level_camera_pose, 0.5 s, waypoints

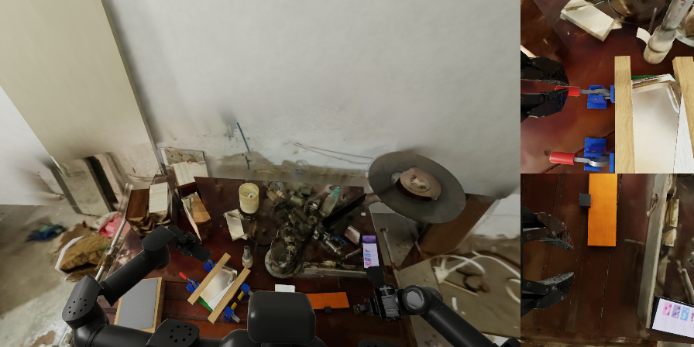R 424 1153 324, -2 98 20, 100 1 7, 39. L -261 1126 555, 15 96 23, -55 27 -79, 6. Camera 1226, 1 74 68, 100 -1 0
R606788331498598520600501507039 L435782389515596523445527421006

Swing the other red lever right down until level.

R606788331498598520600501507040 L434782388515597521445526420006
